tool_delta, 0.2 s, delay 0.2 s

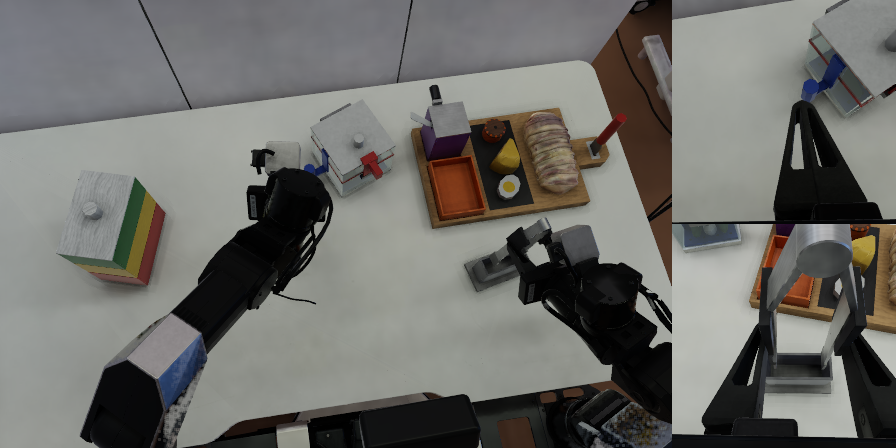R 275 756 233, -31 48 82, 94 1 35, 46. L -67 755 334, 2 58 81, 100 1 -3, 0. Camera 922, 0 95 33, 100 0 0

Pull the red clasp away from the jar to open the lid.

R500500500500500500497 L502554517500504498500
